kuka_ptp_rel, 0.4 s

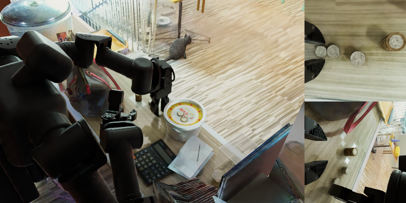R joints -14 -30 48 -141 -54 55 -43, 355 76 68, 67 55 -50, 64 -77 0, 39. L joints -77 13 -87 -85 169 -71 83, 494 31 22, 0 0 -100, 100 0 0, 29. Camera -88 -688 936, 44 59 -68, 79 -61 -1

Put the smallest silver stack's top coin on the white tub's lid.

R: GRIP(40.4)
L: PTP_REL {A1 -0.67, A2 0.19, A3 -0.05, A4 -0.56, A5 -0.02, A6 -0.35, A7 0.72}
L: GRIP(18.3)
